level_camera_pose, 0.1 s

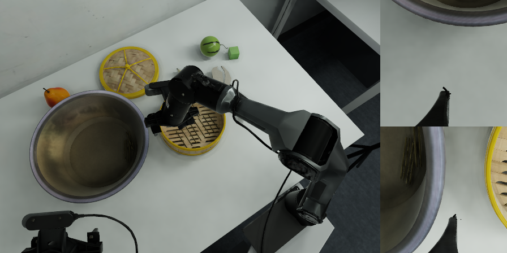R -59 650 239, -25 96 -10, 90 27 35, 68. L -251 601 -38, -11 94 34, 99 9 7, 77. Camera 783, 1 94 35, 100 -1 0
R485663310475596490590527535068 L437650240489594534599509507077

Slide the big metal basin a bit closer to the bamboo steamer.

R498676312490599496588511545068 L437650240489593534599509507078
